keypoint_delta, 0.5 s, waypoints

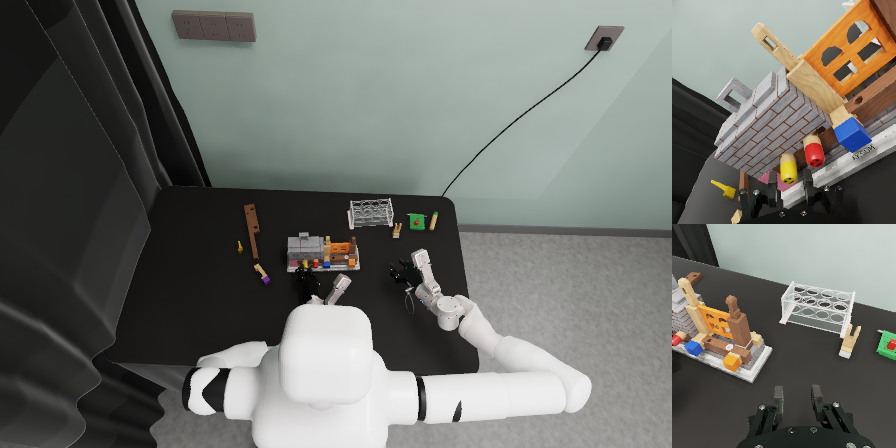R 235 1168 580, -42 42 80, 88 0 47, 29. L -71 1245 595, -24 19 95, 70 71 4, 27. Camera 1309, 2 85 53, 100 -3 0

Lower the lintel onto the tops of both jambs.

R500500500496499498504499502 L503499486504501500497496499
